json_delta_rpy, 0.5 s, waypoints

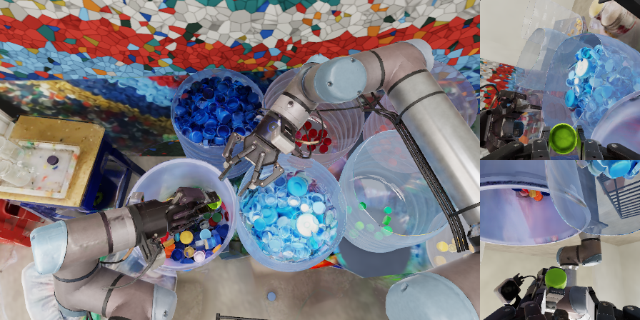R 503 8 371, -56 77 -31, -81 -59 0, 49. L 481 63 350, 19 -86 -47, -29 41 -87, 32. Camera 299 41 1005, 37 -9 -92, -23 -97 0

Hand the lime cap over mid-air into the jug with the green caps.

{"right": {"position": {"x": 0.3, "y": 10.1, "z": -1.5}, "rotation": {"roll": 0.0, "pitch": -0.1, "yaw": 0.0}, "grip": 0.57}, "left": {"position": {"x": -0.3, "y": -0.6, "z": 8.5}, "rotation": {"roll": -1.3, "pitch": -1.3, "yaw": 0.0}, "grip": 0.00}}
